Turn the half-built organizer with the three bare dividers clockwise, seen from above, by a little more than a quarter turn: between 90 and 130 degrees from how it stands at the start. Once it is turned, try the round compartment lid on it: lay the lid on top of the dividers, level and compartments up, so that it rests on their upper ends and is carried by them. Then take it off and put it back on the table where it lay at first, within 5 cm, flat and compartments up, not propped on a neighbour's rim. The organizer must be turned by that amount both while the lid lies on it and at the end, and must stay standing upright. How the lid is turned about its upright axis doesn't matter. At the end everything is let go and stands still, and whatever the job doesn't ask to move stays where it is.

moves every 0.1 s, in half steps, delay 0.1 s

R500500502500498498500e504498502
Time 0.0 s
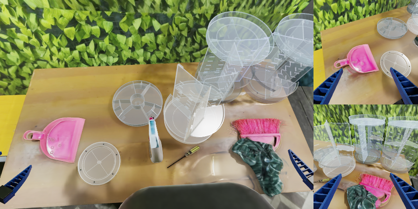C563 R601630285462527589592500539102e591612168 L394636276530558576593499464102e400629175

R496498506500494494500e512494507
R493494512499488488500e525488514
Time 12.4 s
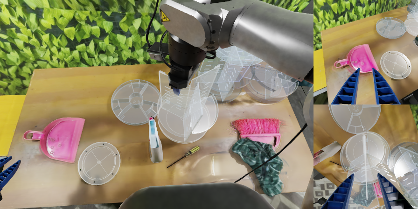C563 R517624329504600506554493584049e551546275 L394636277530558576593499464027e399619169

hold
hold
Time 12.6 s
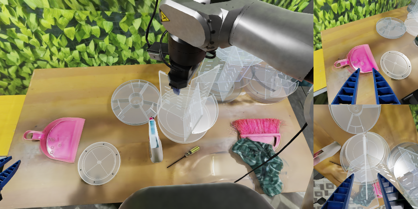C563 R517624329504600506553493584049e551546275 L394636277530558576593499464027e399619169

hold
hold
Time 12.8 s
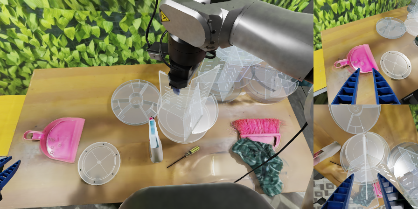C563 R517622329503600506553494584049e552545274 L394636277530558576593499464027e399619169

R499452508505500510500e517482485
R497350514520500533500e556444446
R497266510535498550500e588424412
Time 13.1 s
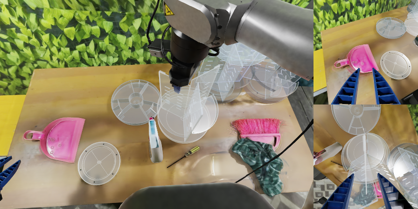C563 R516612330493599510554495584049e557541270 L394636277530558576593499464027e399619169

R500296498531496544500e576442419
R498404494515496521500e535476460
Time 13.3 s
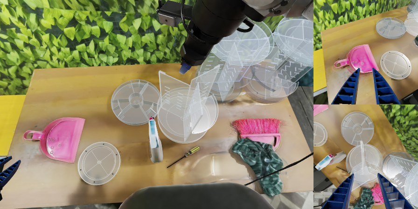C563 R516587330475594522554494584049e565535262 L394636277530558576593499464027e399619169

R502480498
hold
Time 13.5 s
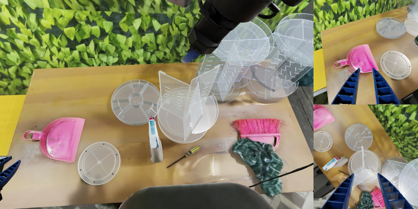C563 R516586330474594523554494584049e566534261 L394636277530558576593499464027e399619169

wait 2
R522498503502504498500e511496493
R579496511506514494500e538494476
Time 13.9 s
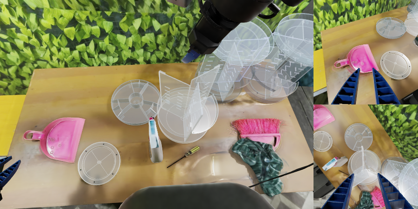C563 R518586330475594524554493584049e567534260 L394636277530558576593499464027e399619169

R647498514509524491500e571494455
R694512501507530492500e596502440
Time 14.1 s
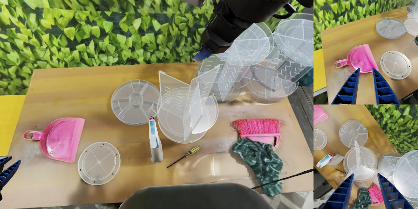C563 R532586331481594528560488579049e574533256 L394636277530558576593499464027e399619169

R706536484502532496500e611516431
R689562464498528500500e611532433
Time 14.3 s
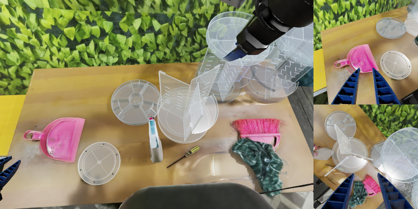C563 R554589330486594532569486571049e584535250 L394636277530558576593499464027e399619169

R647578454494520504500e598544442
R597578454492512505500e575544459
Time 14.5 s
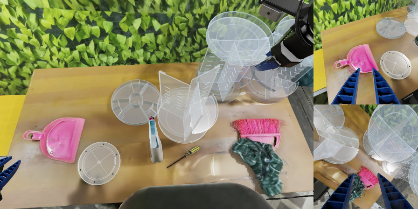C563 R573599325488595530575488565049e596540243 L394636277530558576593499464027e399619169

R548554469494504506500e544530475
R515522487e517512489
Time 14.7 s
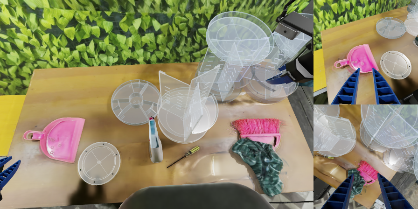C563 R577604322487595528576491564049e600542241 L394636277530558576593499464027e399619169

hold
hold
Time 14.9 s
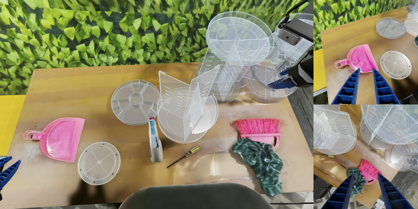C563 R577604322487595528576491565049e600543241 L394636277530558576593499464027e399619169

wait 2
L502502502e500502502
L507504509500502496500e497508508
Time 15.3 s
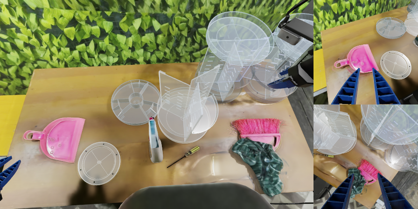C563 R577604322487595528576491565049e600543241 L394636277530558576593499464027e399619169

L513508519503502492500e493514516
L520512529503504488500e488522525
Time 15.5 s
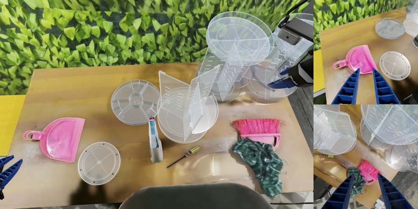C563 R577604322487595528576491565049e600543240 L397637279534556576592496462027e398621171

L529514540501506484500e484528535
L539516551501508482500e481532545
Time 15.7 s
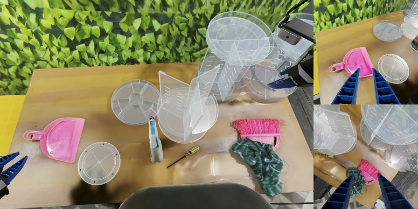C563 R577604322487595528576491565049e600543240 L399638282537554575592492461027e397623174

L548518557501510480500e480536553
L560518562501512478500e482536561
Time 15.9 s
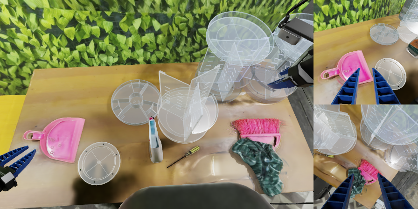C563 R577604322487595528576491565049e600543240 L404640288544551574589485457027e395626179

L570518567499514478500e481536569
L579518571497516480500e481534579
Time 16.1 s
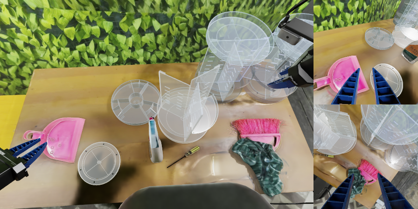C563 R577604322487595528576491565049e600543240 L411642295551547572586478453027e393630186

L589516572495518482500e482530585
L600514569495520484500e484524591
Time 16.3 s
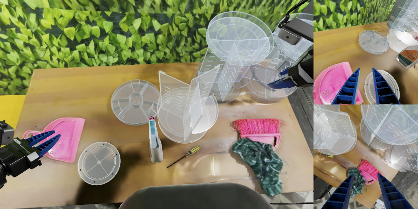C563 R577604322487595528576491565049e600543240 L423645304561544566579470447027e391634197

L606514565493522487500e488518595
L610516559491524491500e489512600
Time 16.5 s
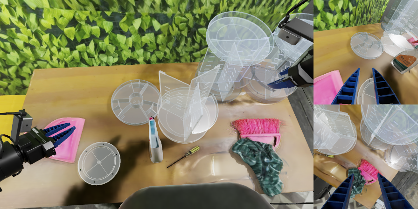C563 R577604322487595528576491565049e600543240 L434646310568544559574465442027e389635207

L613514554492524495500e493504602
L611516547492522501500e495496600
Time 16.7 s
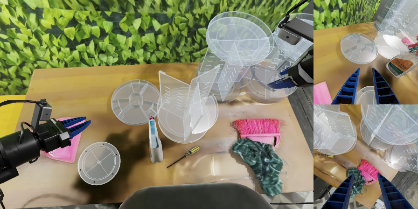C563 R577604322487595528576491565049e600543240 L445648315573545552568462437027e389636217

L608520539490522505500e499488602
L600522533489522509500e501478600
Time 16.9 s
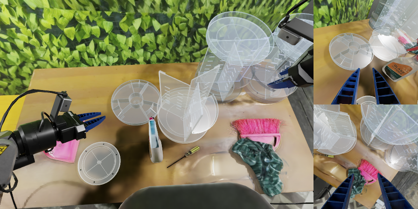C563 R577604322487595528576491565049e600543240 L454650318575547546565461435027e389635225

L588524530491520515500e504470596
L574528527493516520500e506464591
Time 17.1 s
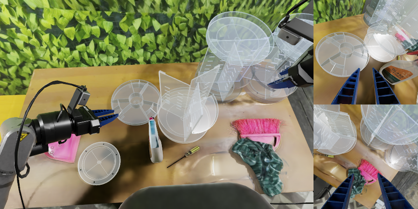C563 R577604322487595528576491565049e600543240 L465654322575554538562462431027e389631237

L563530524495514522500e509460583
L547532523496510526500e509454575
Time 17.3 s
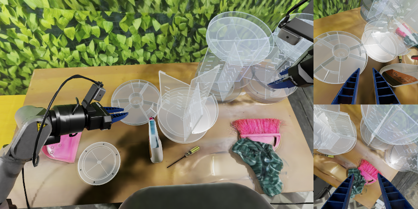C563 R577604322487595528576491565049e600543240 L471657324572561533562466429027e390627245

L530532526498508528500e509450569
L516530527500506528500e512448561
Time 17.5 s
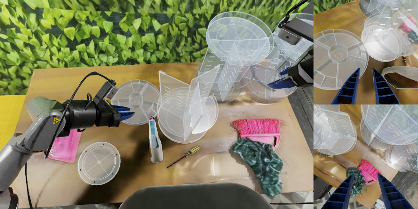C563 R577604322487595528576491565049e600543240 L474661326566568531563471428027e391622252

L502526532502502528500e511448553
L490522533502500526500e511448545
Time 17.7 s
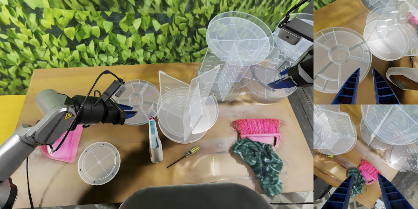C563 R577604322487595528576491565049e600543240 L474663328561573530565476427027e392618255

L482518535504498526500e509450539
L474514534506496524500e510452533
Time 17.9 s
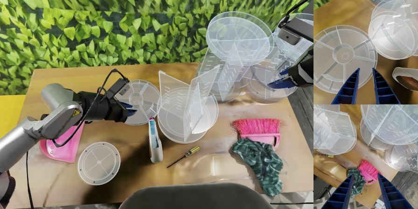C563 R577604322487595528576491565049e600543240 L472665332554578532567483428027e393613259

L472508534507496522500e508456527
L470506532505496520500e509462523
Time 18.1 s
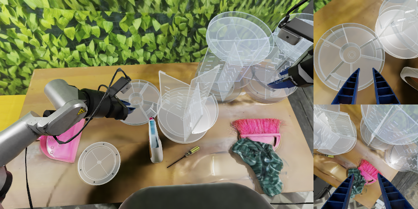C563 R577604322487595528576491565049e600543240 L468667335546582534569491429027e394607263

L472500530505496516500e507468516
L474498524505496512500e505474512
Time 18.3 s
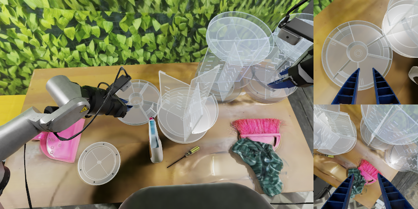C563 R577604322487595528576491565049e600543240 L466667338542584536570495429027e394605264

L481498519503496510500e503480508
L487498513502496506500e504488506
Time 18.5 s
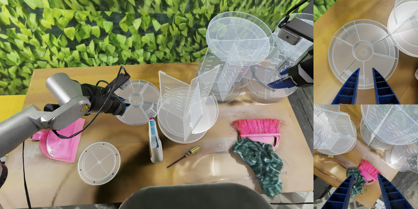C563 R577604322487595528576491565049e600543240 L464667339538585537571499430027e395603265

L493498508e500494502
L498498504
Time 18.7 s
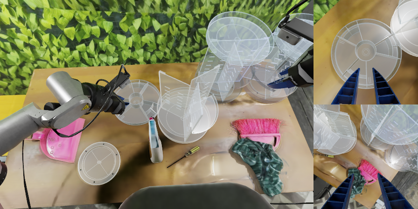C563 R577604322487595528576491565049e600543240 L464667340537585537572499430027e395602265

L500498504
L500498502
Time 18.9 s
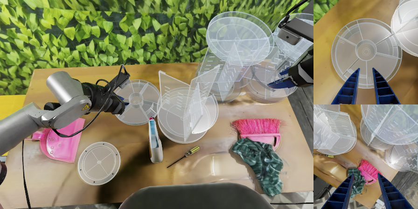C563 R577604322487595528576491565049e600543240 L464667340537585538572499430027e395602265

hold
hold
